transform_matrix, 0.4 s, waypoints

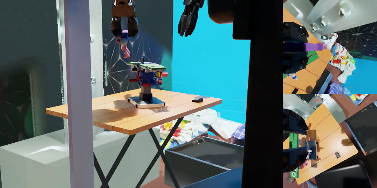R 371 -177 266, 11 25 -96, -94 35 -1, 34. L 447 62 268, 53 -42 -73, -62 -78 0, 24. Camera -696 858 311, 78 -60 -20, -61 -79 0
right matrix: -0.332 -0.937 0.108 0.371 -0.902 0.349 0.253 -0.177 -0.275 -0.013 -0.961 0.266; gripper: 0.034
left matrix: 0.572 -0.622 0.534 0.447 -0.458 -0.783 -0.421 0.062 0.680 -0.004 -0.733 0.268; gripper: 0.024

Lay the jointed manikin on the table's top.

right matrix: -0.332 -0.937 0.108 0.371 -0.902 0.349 0.254 -0.177 -0.276 -0.013 -0.961 0.267; gripper: 0.035
left matrix: 0.663 -0.424 0.617 0.392 -0.305 -0.906 -0.294 0.031 0.684 0.007 -0.729 0.296; gripper: 0.000
